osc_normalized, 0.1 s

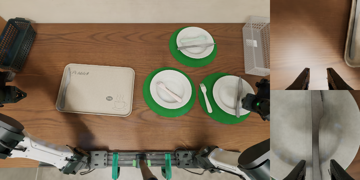R 244 -475 100, 39 -14 -91, -32 -95 0, 30. L 268 526 122, 27 -24 -93, 0 -97 25, 23. Camera 63 34 785, 33 -1 -95, 0 -100 1

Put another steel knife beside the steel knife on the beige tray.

[0.028, -0.005, -0.058, 0.000, 0.002, 0.006, 0.36, 0.000, 0.000, 0.000, 0.000, 0.000, 0.000, 0.51]
